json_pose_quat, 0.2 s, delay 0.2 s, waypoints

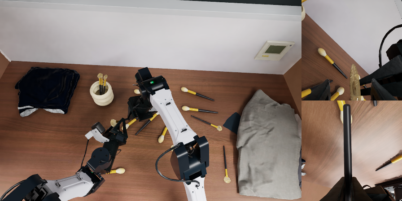R 380 35 159, -15 49 -86, -86 -49 -13, 6. L 349 79 173, 98 -19 -8, -5 -60 80, 43. Camera 65 -45 903, 47 0 -88, 5 -100 2
{"right": {"position": [0.380, 0.035, 0.159], "rotation": [0.186, -0.841, 0.470, 0.191], "gripper": 0.006}, "left": {"position": [0.349, 0.079, 0.173], "rotation": [0.360, 0.683, 0.266, 0.576], "gripper": 0.043}}

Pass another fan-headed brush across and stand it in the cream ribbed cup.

{"right": {"position": [0.380, 0.034, 0.159], "rotation": [0.186, -0.841, 0.470, 0.193], "gripper": 0.000}, "left": {"position": [0.350, 0.079, 0.173], "rotation": [0.360, 0.683, 0.267, 0.577], "gripper": 0.015}}
